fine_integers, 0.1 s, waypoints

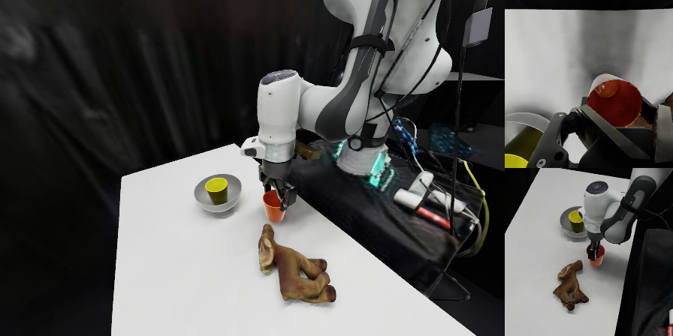R 425 2 81, 0 1 -100, 0 100 1, 77. Camera 658 283 456, -41 -72 -57, -85 52 -5
42514,162,8119,65,31386,92,7694

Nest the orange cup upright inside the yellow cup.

44028,-3110,14119,30,31396,60,3711
